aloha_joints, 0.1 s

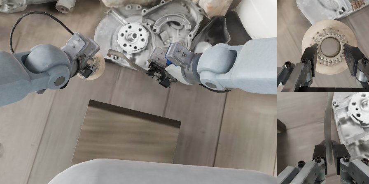R joints 19 66 -107 86 81 -5 0, 452 16 149, 20 52 -83, 94 -35 0, 10. L joints 4 -37 72 -96 -77 32 -22, 473 196 145, 39 -14 -91, -60 -78 -14, 38. Camera 90 20 1186, 28 2 -96, 8 -100 0
[0.069, -0.652, 1.260, -1.673, -1.338, 0.555, -0.376, 0.37, 0.326, 1.152, -1.860, 1.493, 1.410, -0.093, 0.000, 0.10]

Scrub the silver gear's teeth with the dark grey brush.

[0.025, -0.662, 1.306, -1.682, -1.361, 0.550, -0.399, 0.19, 0.271, 1.161, -1.793, 1.507, 1.472, -0.123, 0.116, 0.00]
